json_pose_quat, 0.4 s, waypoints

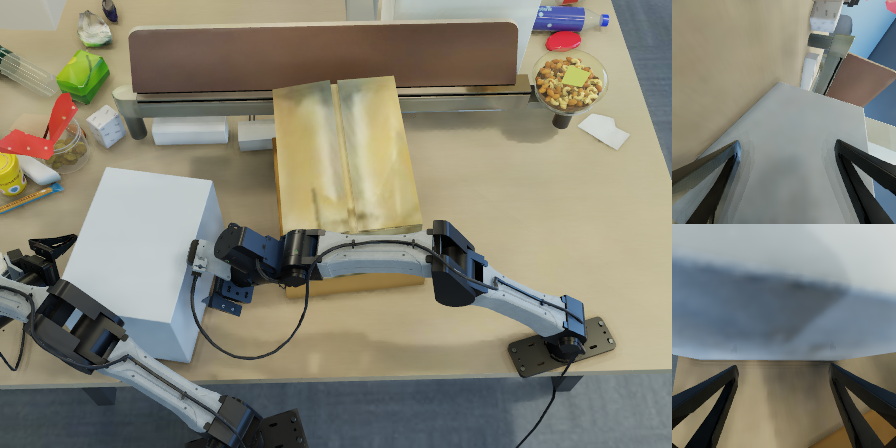R 292 288 113, 45 58 -68, 88 -43 21, 97. L 411 534 96, 58 -72 -38, 43 -13 89, 98. Camera -350 255 1276, 50 -16 -85, -30 -95 0
{"right": {"position": [0.292, 0.288, 0.113], "rotation": [0.123, -0.755, -0.519, -0.381], "gripper": 0.097}, "left": {"position": [0.411, 0.534, 0.096], "rotation": [0.543, 0.741, 0.376, 0.117], "gripper": 0.098}}

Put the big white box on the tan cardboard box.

{"right": {"position": [0.300, 0.311, 0.129], "rotation": [0.153, -0.746, -0.509, -0.401], "gripper": 0.098}, "left": {"position": [0.405, 0.504, 0.110], "rotation": [0.542, 0.759, 0.343, 0.110]}}
